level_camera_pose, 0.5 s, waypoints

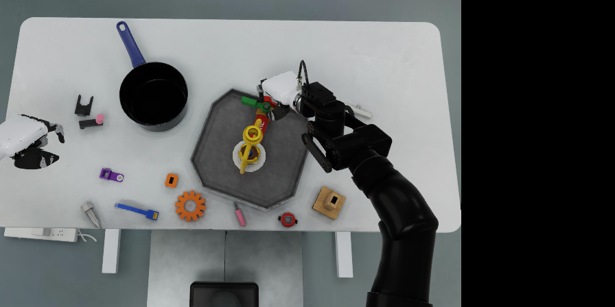R 86 957 359, -50 84 -22, -39 1 92, 29, tips -54 113 197, -55 178 187, -64 128 153, -84 130 144, -104 131 134. L -369 852 223, 61 78 -15, 25 -1 97, 28, tips 38 126 192, 44 182 195, 56 131 159, 76 135 150, 96 137 141. Camera 993, 0 97 24, 100 0 0
R522739340450584478461501592029t500500500i500500500m500500500r500500500l500500500 L408713306561578485525499597028t500500500i500500500m500500500r500500500l500500500

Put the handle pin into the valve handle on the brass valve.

R539728333444581481466499594034 L436724296546586477555493583033t500501500i500499500
